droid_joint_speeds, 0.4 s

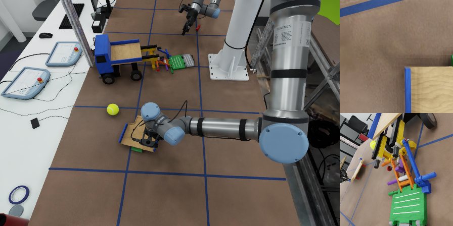R joints 16 -92 105 -3 85 76, 317 -186 149, 36 76 -54, 27 -64 -72, 87. L joints -62 -88 -87 -125 -136 -118, 461 626 54, -4 -13 -99, 97 -24 -1, 7. Camera 379 1118 998, 2 -57 -82, -100 -3 0

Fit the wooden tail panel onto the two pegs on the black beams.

[0.12, 0.12, -0.02, -0.11, 0.03, -0.16, 0.00, 0.04, -0.05, -0.52, 0.67, 0.02, 0.66, 1.00]
